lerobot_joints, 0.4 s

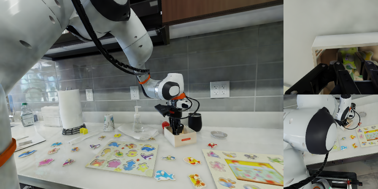R joints -9 36 -9 -106 13 143 27, 625 -180 39, 4 3 -100, 80 60 6, 23. Camera -8 -313 352, 88 46 -11, 46 -89 -7
{"j1.pos": -8.6, "j2.pos": 35.9, "j3.pos": -8.5, "j4.pos": -106.1, "j5.pos": 12.8, "j6.pos": 143.3, "j7.pos": 27.0, "grip.pos": 27}

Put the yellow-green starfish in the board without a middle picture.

{"j1.pos": -8.9, "j2.pos": 37.6, "j3.pos": -7.9, "j4.pos": -103.9, "j5.pos": 13.1, "j6.pos": 142.9, "j7.pos": 26.5, "grip.pos": 27}
